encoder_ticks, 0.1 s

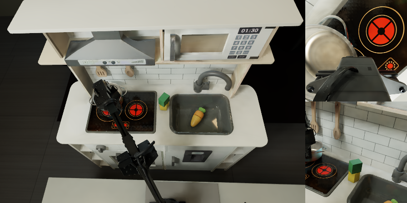R joints 29 33 -37 -9 93 77, 386 185 107, 10 -11 -99, -76 -65 0, 8. Camera 0 -1 797, 49 5 -87, -1 -100 -7
2374,2419,1623,1949,3111,2928,8

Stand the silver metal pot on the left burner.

2378,2400,1641,1945,3110,2931,0
